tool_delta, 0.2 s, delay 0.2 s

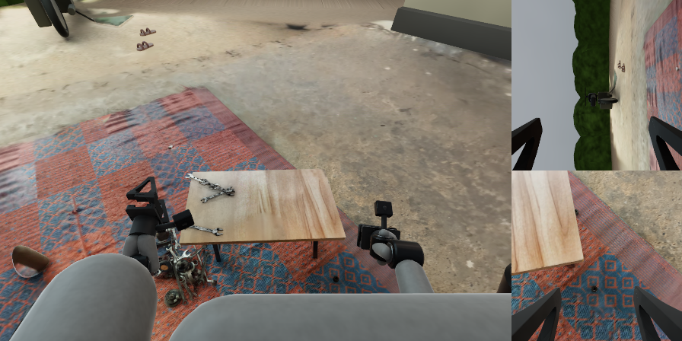R 360 715 412, 11 74 66, 99 -1 -15, 59. L -262 514 417, -4 1 100, 1 100 -1, 89. Base. Camera 1171, 0 72 69, 100 0 0

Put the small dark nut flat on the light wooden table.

R500502499500500500501 L498495501501501502500 B500500500
